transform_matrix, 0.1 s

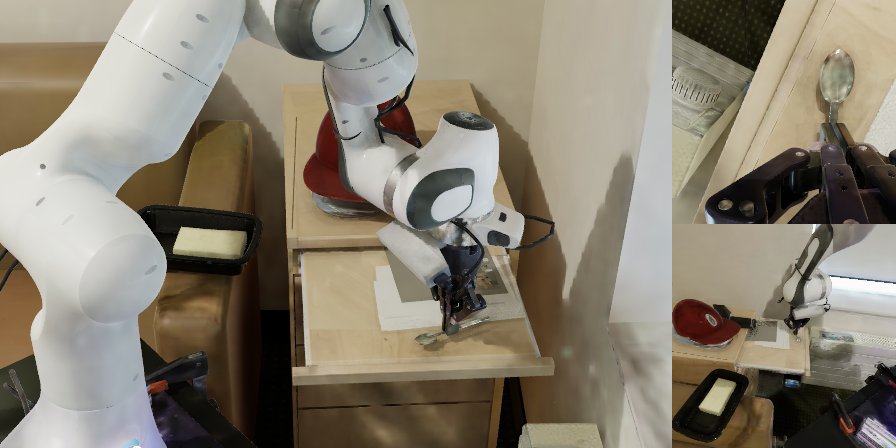R 568 -10 -15, -3 -1 -100, 22 98 -1, 5. Camera -362 -839 994, 54 63 -56, 76 -65 0
matrix: -0.976 0.219 -0.025 0.568 0.219 0.976 -0.007 -0.010 0.023 -0.012 -1.000 -0.015; gripper: 0.005

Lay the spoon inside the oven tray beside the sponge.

matrix: -0.965 0.261 -0.026 0.548 0.261 0.965 -0.006 0.021 0.023 -0.012 -1.000 0.038; gripper: 0.000
